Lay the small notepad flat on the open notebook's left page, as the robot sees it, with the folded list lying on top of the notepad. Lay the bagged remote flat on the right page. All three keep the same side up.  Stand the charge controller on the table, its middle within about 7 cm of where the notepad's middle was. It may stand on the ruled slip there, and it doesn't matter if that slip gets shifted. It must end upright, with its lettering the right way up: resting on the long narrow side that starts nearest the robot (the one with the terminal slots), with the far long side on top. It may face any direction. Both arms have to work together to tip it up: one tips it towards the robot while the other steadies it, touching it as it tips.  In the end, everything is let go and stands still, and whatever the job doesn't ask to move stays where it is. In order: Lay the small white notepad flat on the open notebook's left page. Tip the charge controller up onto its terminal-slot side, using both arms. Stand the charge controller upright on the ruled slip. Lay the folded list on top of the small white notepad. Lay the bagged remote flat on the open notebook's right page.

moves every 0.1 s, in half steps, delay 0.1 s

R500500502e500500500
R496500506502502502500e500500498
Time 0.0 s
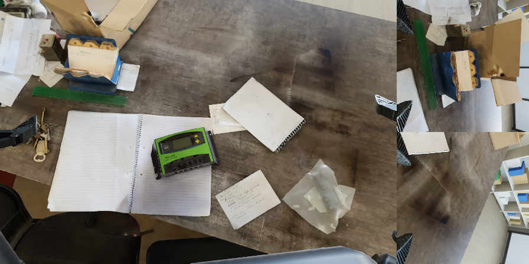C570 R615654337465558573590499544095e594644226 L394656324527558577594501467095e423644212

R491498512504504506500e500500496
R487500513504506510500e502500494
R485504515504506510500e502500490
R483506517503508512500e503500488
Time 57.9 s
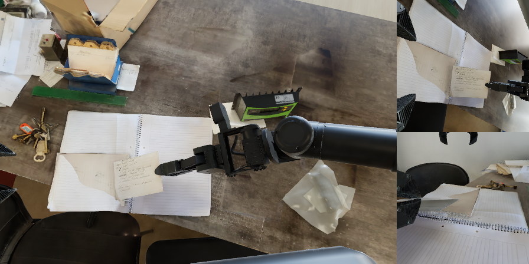C570 R469675285410543489541590513001e601610271 L400660283574564520526500403080e380575207

R438500493498506500499
R438500493498506502499
R440502495498506502499
R440502493498506500499
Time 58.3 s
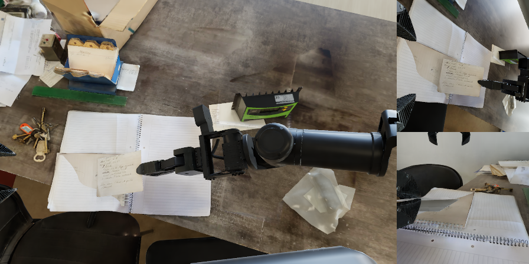C570 R458675286410542494542590510001e593614272 L400660283574564520526500403080e380575207

R438500493500506500499
R436500491498506502499
R438502493498506500499
R440506493498506500499
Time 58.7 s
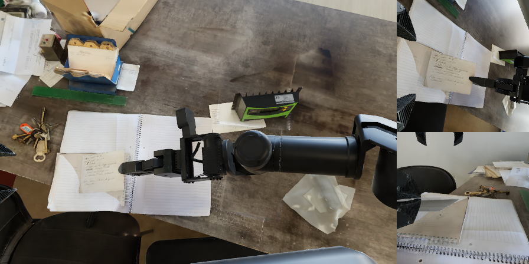C570 R446676287410543499543590508001e584618272 L400660283574564520526500403080e380575207

R440506493498506502499
R456524492
R470536491498502500499
R486538491
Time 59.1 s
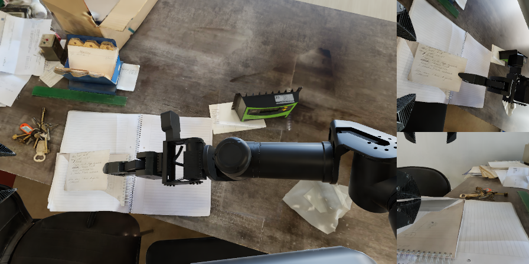C570 R437680288409542503542591506001e576622271 L400660283574564520526500403080e380575207

R493532486
R496532490500498500514
R498536490500498500509
R498536490498500498517
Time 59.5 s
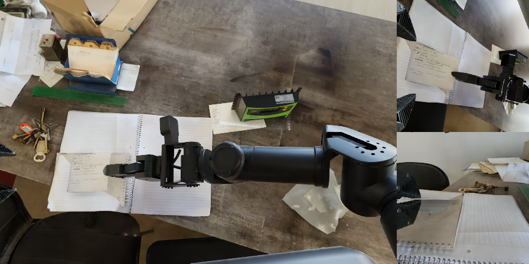C570 R437685288409542503542591507009e574624269 L400660283574564520526500403080e380575207

R499532488498500498512
R513518487498498500508
R529510489
R542500494
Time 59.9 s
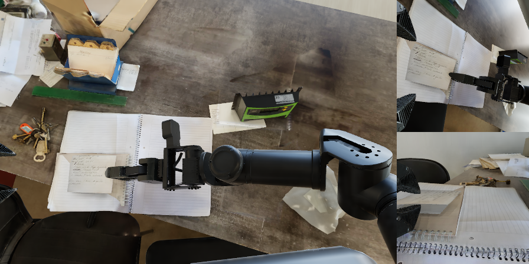C570 R439689287409542502542590506019e576624268 L400660283574564520526500403080e380575207

R550494492
R546468494500500500521
R540448498500500500521
R530424499500500500540
